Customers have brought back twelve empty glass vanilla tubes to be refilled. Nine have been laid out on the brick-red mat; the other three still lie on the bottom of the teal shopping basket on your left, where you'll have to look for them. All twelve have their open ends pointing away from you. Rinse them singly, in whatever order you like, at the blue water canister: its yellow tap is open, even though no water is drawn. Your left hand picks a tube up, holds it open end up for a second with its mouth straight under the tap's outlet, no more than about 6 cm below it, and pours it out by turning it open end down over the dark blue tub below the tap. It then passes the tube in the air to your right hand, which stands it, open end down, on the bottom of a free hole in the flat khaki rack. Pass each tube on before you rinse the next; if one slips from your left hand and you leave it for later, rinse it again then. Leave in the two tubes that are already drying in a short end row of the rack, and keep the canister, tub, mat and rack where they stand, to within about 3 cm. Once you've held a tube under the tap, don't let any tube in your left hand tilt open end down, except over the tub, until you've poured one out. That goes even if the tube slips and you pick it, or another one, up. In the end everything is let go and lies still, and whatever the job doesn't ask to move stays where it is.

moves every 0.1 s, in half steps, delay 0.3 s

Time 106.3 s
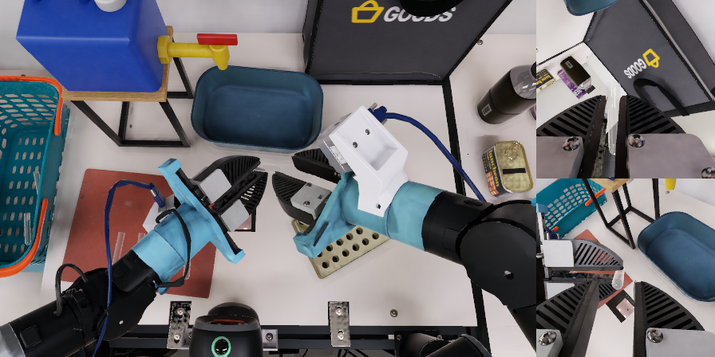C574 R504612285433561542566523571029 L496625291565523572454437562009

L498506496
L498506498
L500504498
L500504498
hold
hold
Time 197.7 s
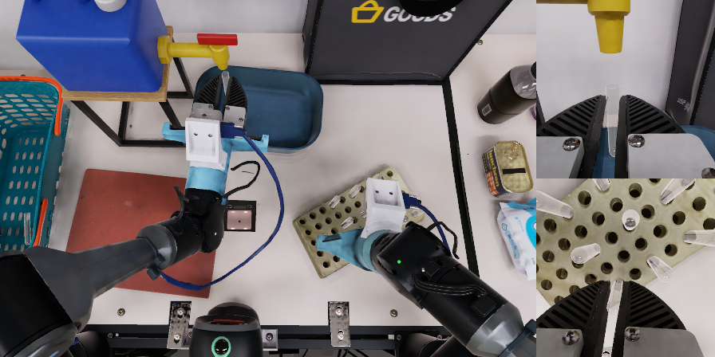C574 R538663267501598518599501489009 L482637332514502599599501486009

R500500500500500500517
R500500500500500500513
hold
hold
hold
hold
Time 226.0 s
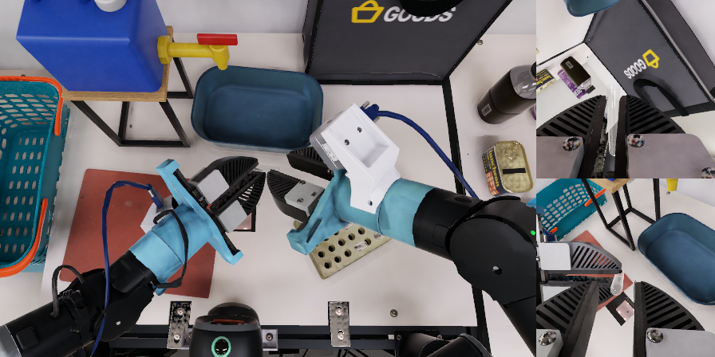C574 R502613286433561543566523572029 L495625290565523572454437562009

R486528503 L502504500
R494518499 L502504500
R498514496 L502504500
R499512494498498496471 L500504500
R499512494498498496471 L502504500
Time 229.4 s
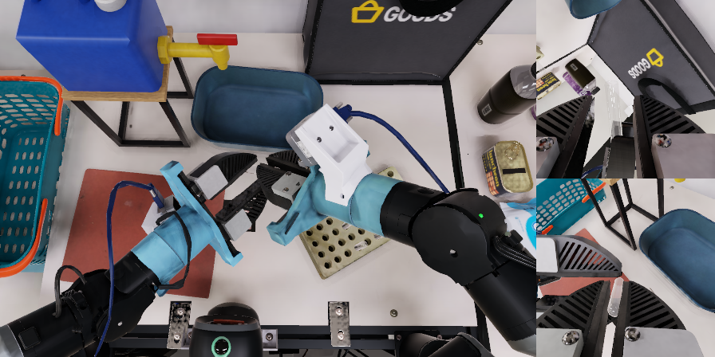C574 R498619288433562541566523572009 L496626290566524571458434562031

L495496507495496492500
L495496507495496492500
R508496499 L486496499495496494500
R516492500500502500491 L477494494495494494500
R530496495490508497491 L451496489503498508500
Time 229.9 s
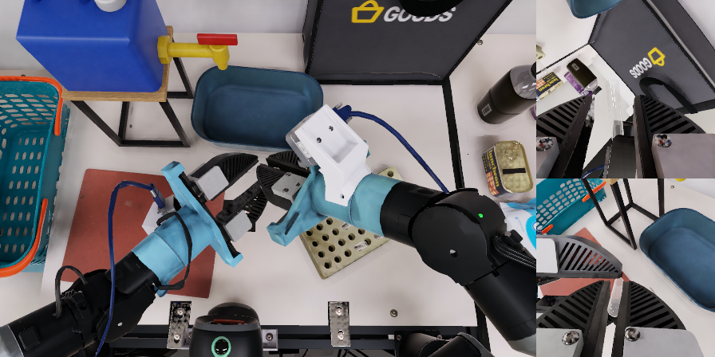C574 R498619288433562541566523572009 L496626289567524571458433562031

R541500490482512496491 L426498487510500521500
R550512479469524489491 L397508490524502546500
R556522473460534484491 L379514495534504565500
R559536464456548476491 L366522503540506585500
R558546458455556468491 L360526507539506597500
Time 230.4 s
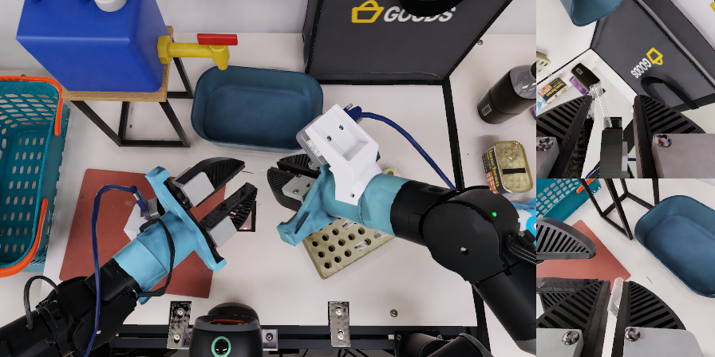C574 R504621286438569538570527566009 L488625287565527571469424557031

R556554457462562463491 L356530510534510607500
R557558460470564461491 L354530510527510614500
R557572466476564462491 L354522510515514619500
R554580473479562466491 L354520510506516622500
R546590480477552474491 L352520508489522622500
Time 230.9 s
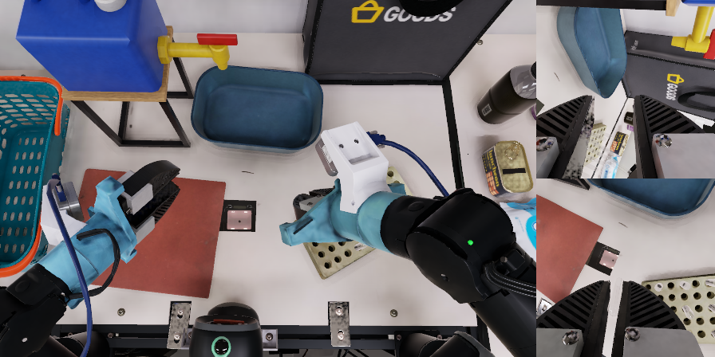C574 R515631277469590531593522529009 L460630288546547575534412534031

R541594484478544480491 L348522508475524621500
R527578491483528490491 L344532507460522604500
R516562500491518495491 L340540503448520591500
R507538507498510500491 L331548498446514561500
R501524508 L329552494445508537500
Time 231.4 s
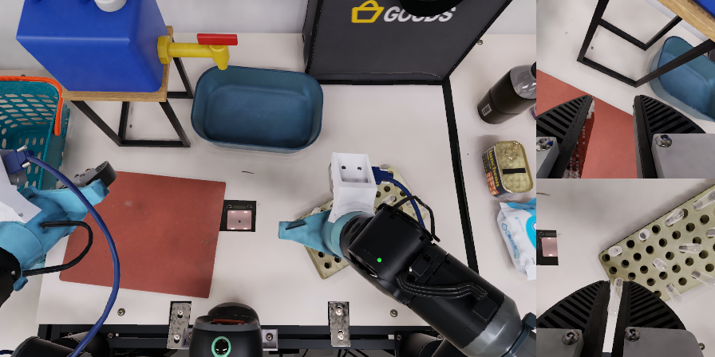C574 R524648272496597522600505494009 L430634291506575566594473521031

R501512506 L328558492453506512500
R500508504 L335558494463506493500
R500506504 L349566496476510482500
R500504504 L361572499484514479500
R502504504 L396590502488510479500
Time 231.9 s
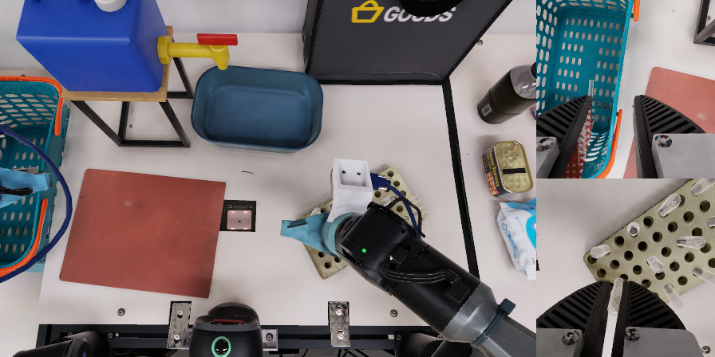C574 R524653272497598521600505492009 L394645290487593533599509513031

R502504502 L424604503486506481500
R500504502 L458624504483498488500
R500504502 L477634508479492492500
L487640507478490498500
R500502504 L494646503476490500500
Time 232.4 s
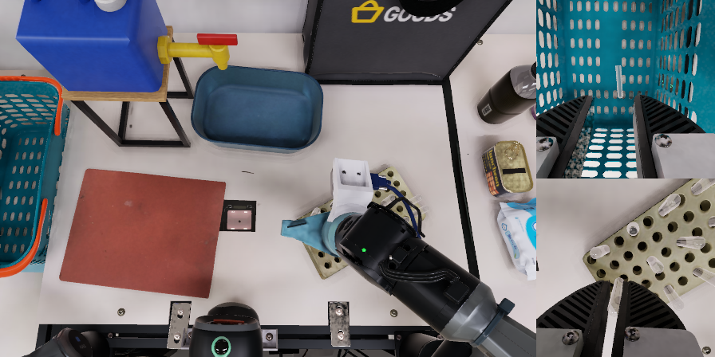C574 R524653272497598521600505492009 L373666289502598519600498500031

L496634498480490500500
L496620498486488501500
L496588498492488501500
L498566498496488502500
L498540498500488500500
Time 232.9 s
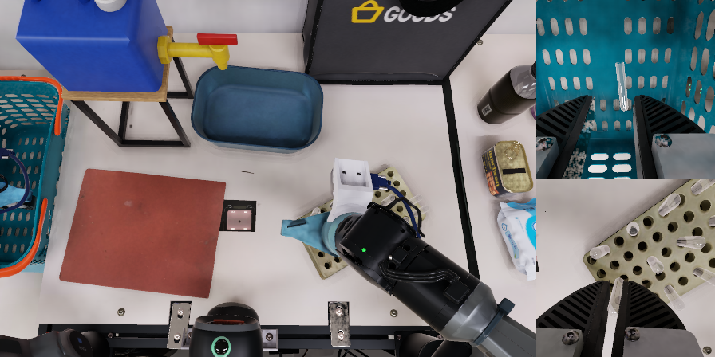C574 R524653272497598521600505491009 L372694290503600503600497498031

L500526498500488500500
L500514496500488500500
L500506496500488500500
L500502496502488500500
L502502496502488500500
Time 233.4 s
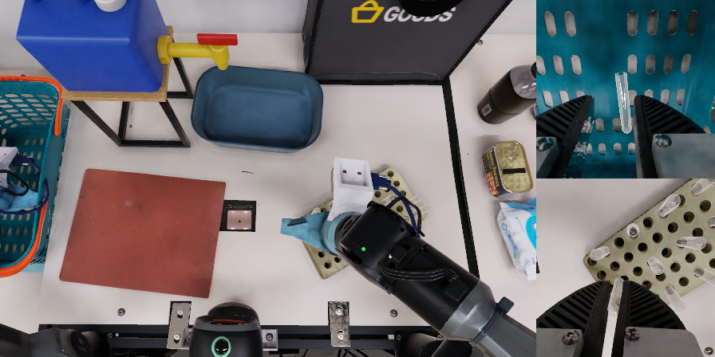C574 R524653273497598521599505490009 L372703290502600501600498498031

L502502496500488500500
L501502494500488498500
L501500494500488498500
L501500494500488498500
L499500494500488498500
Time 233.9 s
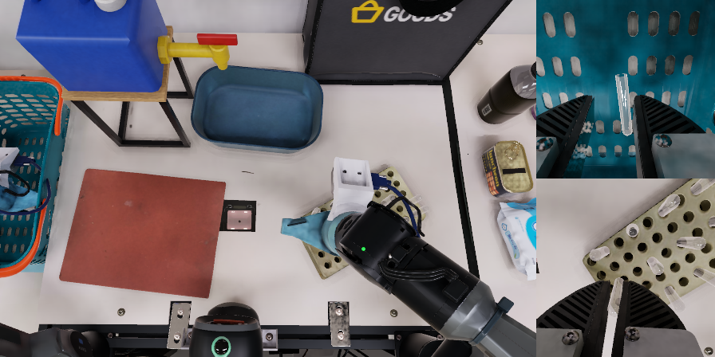C574 R524653273497598521599505490009 L371704291501600501600499498031

L499500494500488498500
L499500494500488498500
L499500494500486498500
L499500494500486500500
L502500496500488500500
L501500494500490498500
L501500494500492498500
L501500494500492498500
R502506500498500498491 L501506494500490498500
R502510500 L506512495500490498500
R502514500496500496491 L510524495500486498500
R502514500495500494491 L512532495502484498500
R502516498495500494491 L512536495502484498500
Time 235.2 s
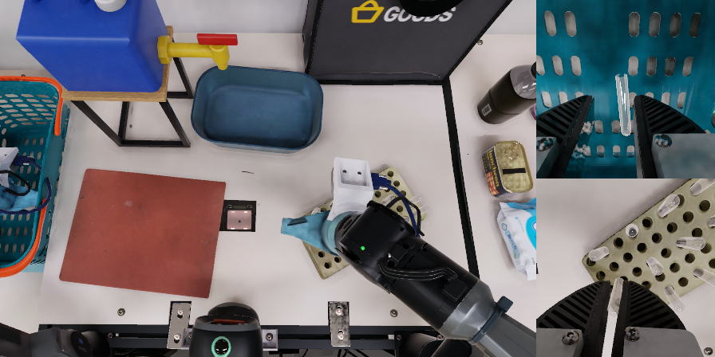C574 R525654273498598521599504490009 L372704290502600501600498500031

R502514498495500494491 L510534497502486498500
R498516500 L508526499502488498500
R496520502 L506520499502488498500
R496524502498500500491 L506512499502488498468
R498526500 L506510497500490498468
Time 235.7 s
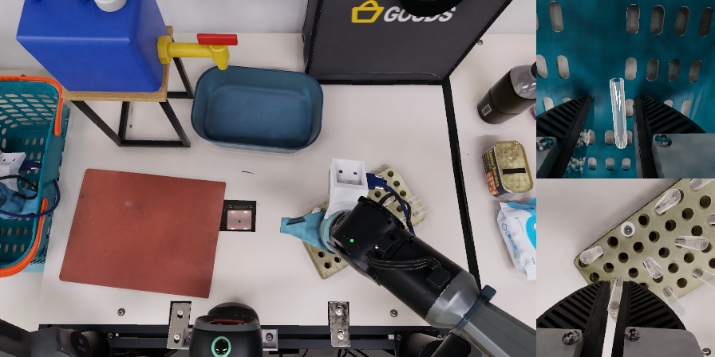C574 R525657273501598518599500490009 L373710290502600501600498503031

R500518500 L504508498500490498482
R500510500 L502508498500490500492
L502508496500490500492
L502508496500490500492
L502500500500492498492
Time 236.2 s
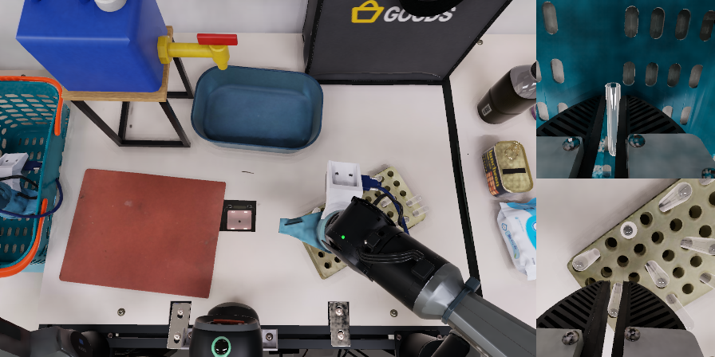C574 R525662273502599517599500490009 L373711290502600502600498504009

L502492502500492498492
L502466502502492498492
L500438502504492500492
L500394504510490499492
L500364502516488498492
L504340500524488498492
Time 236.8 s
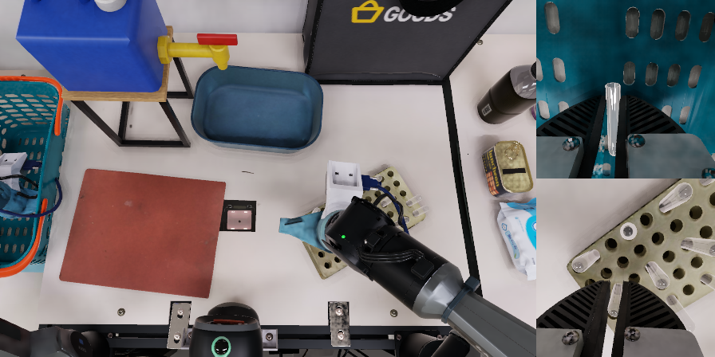C574 R525662273502599517599500490009 L373708290502600502600498505009

L506328495528488495492
L508322495532490497492
L510320495536492497492
L522330504538494502492
L537342509539494504492
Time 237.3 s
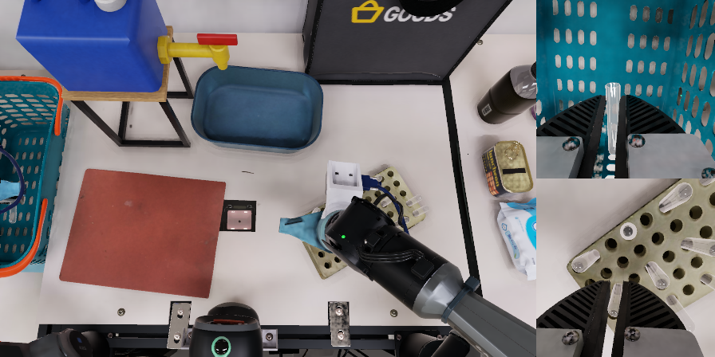C574 R525662273502599517599500490009 L372677292501598517600498507009

L578376515539494508492
L612404517541494508492
L653440522546496502492
L673462526552498497492
L682472531559506488492
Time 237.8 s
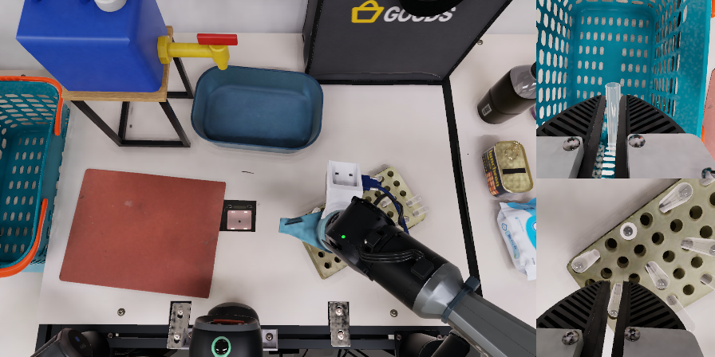C574 R525662273502599517599500490009 L382648293495591541600504505009

L684474531563512482492
L680476531562520474492
L684474533561524466492
L682474531553526463492
L682472529546524457492
